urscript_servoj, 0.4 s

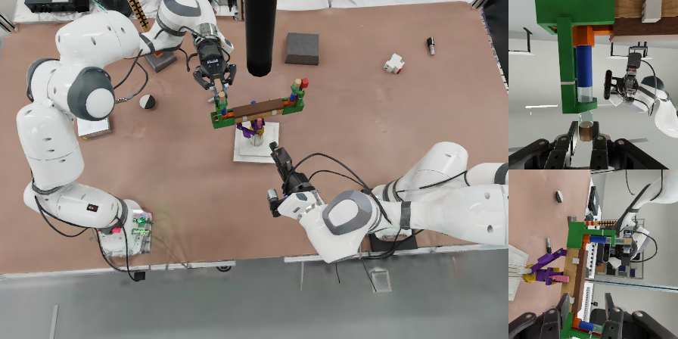R joints 53 -33 48 -151 -69 125 31, 115 -64 386, 90 36 -25, 21 14 97, 44. L joints -19 35 -17 -82 -58 54 -59, 284 84 431, -98 -19 0, 19 -98 -5, 18. Camera -177 11 1164, 29 -1 -96, -6 -100 0
servoj([0.9216, -0.5815, 0.8301, -2.6339, -1.1994, 2.1817, 0.5417]) # right
rq_move(122) # right
servoj([-0.3288, 0.6064, -0.2936, -1.4349, -1.0136, 0.9345, -1.0275]) # left
rq_move(201) # left

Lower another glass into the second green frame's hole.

rq_move(121) # right
servoj([-0.3262, 0.5910, -0.2930, -1.4570, -1.0163, 0.9435, -1.0222]) # left
rq_move(254) # left
